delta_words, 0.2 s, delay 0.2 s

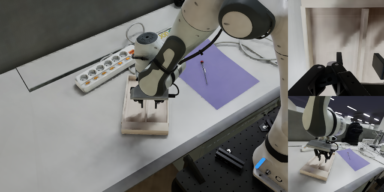R 17 1070 838, 2 100 1, -100 2 6, 50. Camera 1115, 0 77 64, 100 0 0

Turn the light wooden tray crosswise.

R left 8 down 17 away 2 tipnear 1 tipleft 1 open 1
